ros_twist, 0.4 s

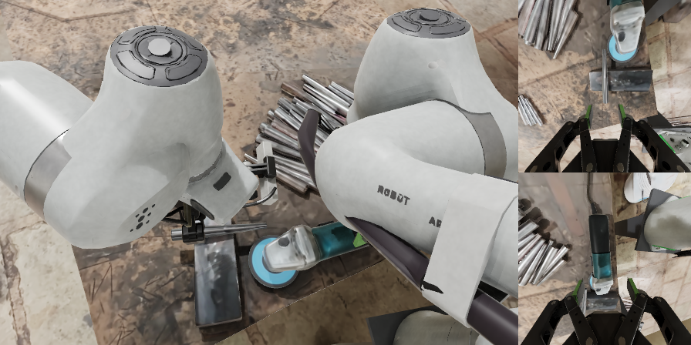R 227 -218 153, -20 -4 -98, -96 -18 20, 87. L 268 20 156, 0 0 -100, -100 3 0, 57. Camera 69 -1 703, 42 -15 -90, -17 -98 8

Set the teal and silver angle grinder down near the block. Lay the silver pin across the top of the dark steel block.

finished: true
